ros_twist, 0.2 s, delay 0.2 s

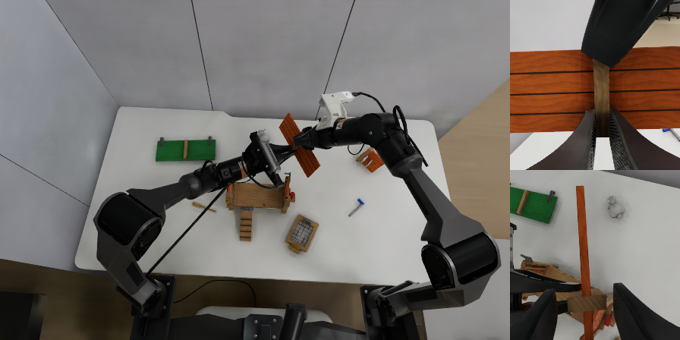R 371 -81 297, 35 51 -79, 43 -83 -34, 39. L 357 -47 247, 45 -88 -17, -89 -45 -3, 10. Camera -32 36 968, 42 1 -91, 4 -100 1

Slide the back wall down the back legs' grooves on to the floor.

right_twist: {linear: {x: 0.008, y: 0.007, z: -0.014}, angular: {x: 0.00, y: 0.00, z: 0.00}}
right_gripper: {position: 0.039}
left_twist: {linear: {x: 0.000, y: 0.000, z: 0.000}, angular: {x: 0.00, y: 0.00, z: 0.00}}
left_gripper: {position: 0.000}
